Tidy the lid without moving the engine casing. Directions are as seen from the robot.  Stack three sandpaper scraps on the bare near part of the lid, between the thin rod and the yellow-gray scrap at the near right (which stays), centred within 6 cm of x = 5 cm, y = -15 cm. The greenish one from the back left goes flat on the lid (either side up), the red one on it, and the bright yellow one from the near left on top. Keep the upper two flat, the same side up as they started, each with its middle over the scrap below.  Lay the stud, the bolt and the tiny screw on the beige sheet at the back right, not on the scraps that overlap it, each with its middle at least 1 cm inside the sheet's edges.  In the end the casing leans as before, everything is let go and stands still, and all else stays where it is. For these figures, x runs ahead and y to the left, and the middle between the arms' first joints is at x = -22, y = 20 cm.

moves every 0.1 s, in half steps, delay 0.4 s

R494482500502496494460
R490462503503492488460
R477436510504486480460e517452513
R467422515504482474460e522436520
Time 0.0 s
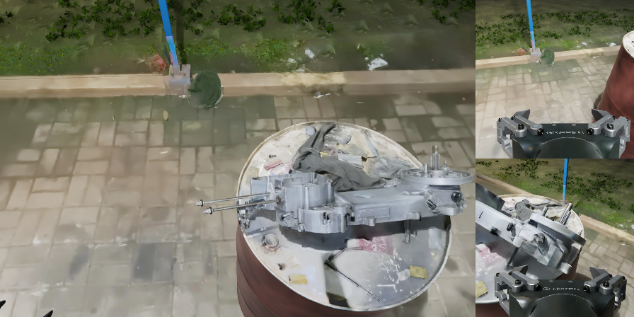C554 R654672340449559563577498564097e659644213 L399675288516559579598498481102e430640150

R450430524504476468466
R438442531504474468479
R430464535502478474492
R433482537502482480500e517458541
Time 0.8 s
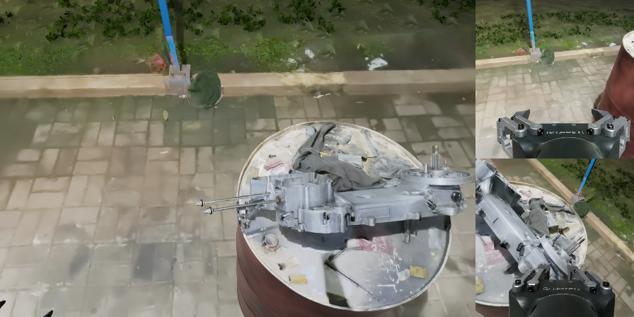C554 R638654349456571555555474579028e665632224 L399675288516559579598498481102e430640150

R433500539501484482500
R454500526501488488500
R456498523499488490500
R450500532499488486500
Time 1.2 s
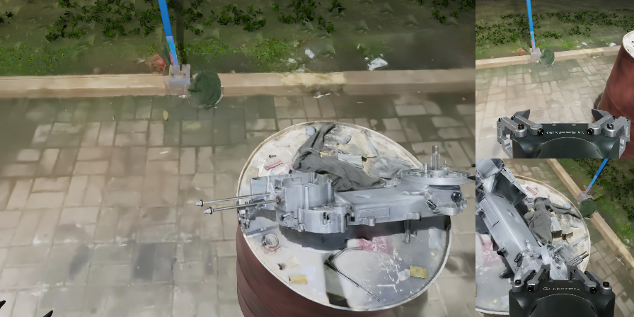C554 R629654354459576551545469584028e667627232 L399675288516559579598498481102e430640150

R433498539499484484500
R454500524499488490500
R454500524499488492500
R450502532499488488500
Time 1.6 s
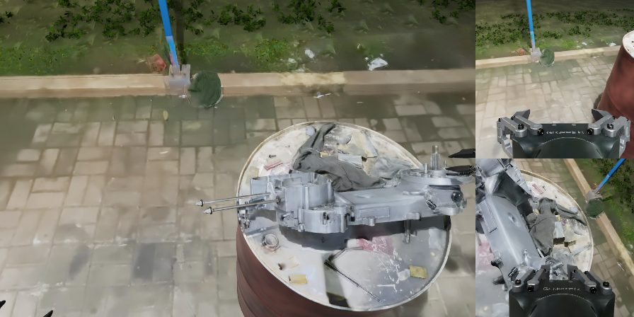C554 R619654361462580547534465587028e668625243 L399675288516559579598498481102e430640150

R433502537497486486500
R456502525497492492500
R456502525497492492500
R450506530497492490500
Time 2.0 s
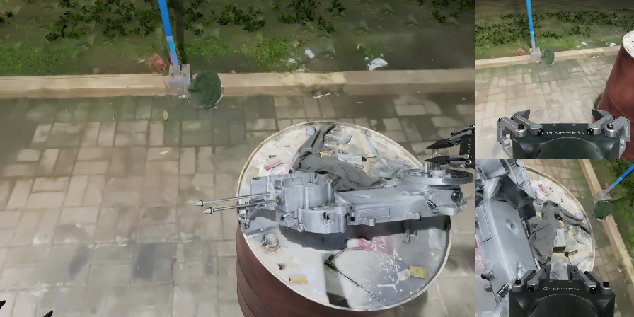C554 R608654366465583543522463590028e667623257 L399675288516559579598498481102e430640150

R432506533497488488500
R458504523497492492500
R456506523496494494500
R450510530493494492500
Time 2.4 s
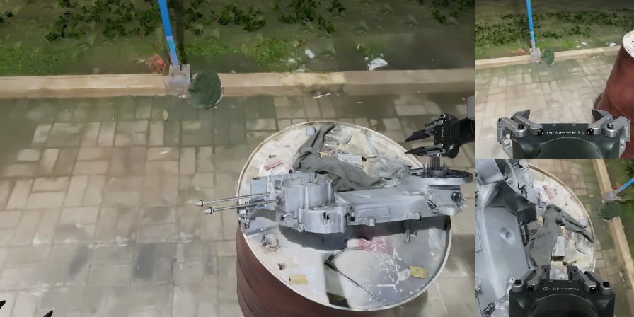C554 R596655373469587538512464592028e664621272 L399675288516559579598498481102e430640150

R432512533493492490500e461462571
R458506523498496494500e475462540
R461506521495496492500
R450512528493498492500
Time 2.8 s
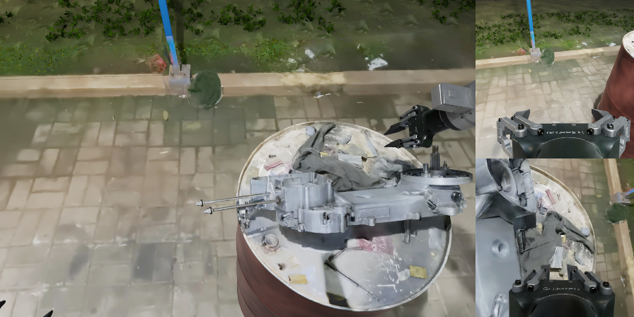C554 R587657377472590534505466594028e659618283 L399675288516559579598498481102e430640150

R434516531493496492500
R459510521496498494500e465460537
R459514521494500494500e463452535
R454514530493500492500
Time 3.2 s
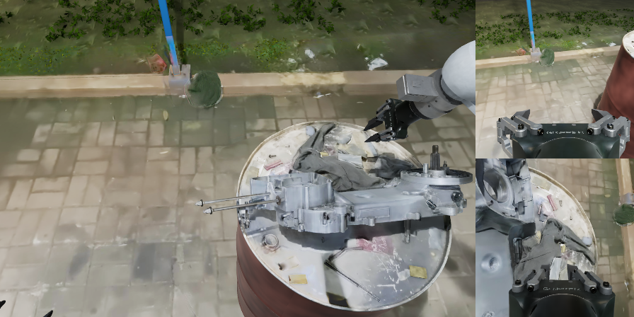C554 R575659383476592530500469595028e652611295 L399675288516559579598498481102e430640150

R438518531491498491500
R459512519494500494500
R459516519494502496500e452460530
R450520526492504495500e436452535
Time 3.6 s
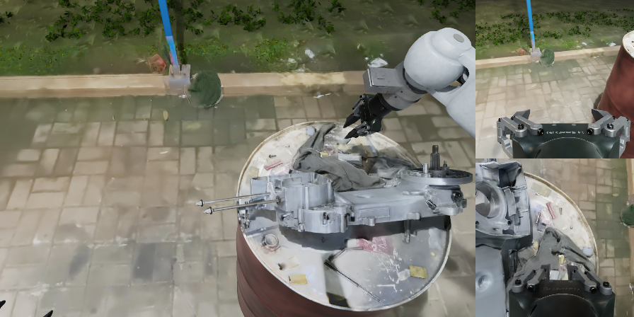C554 R567661387479594526497473596028e644605303 L399675288516559579598498481102e430640150

R442520530493504490500
R461512521496504494500
R461518519494502494500
R450524524492504495500e422470530
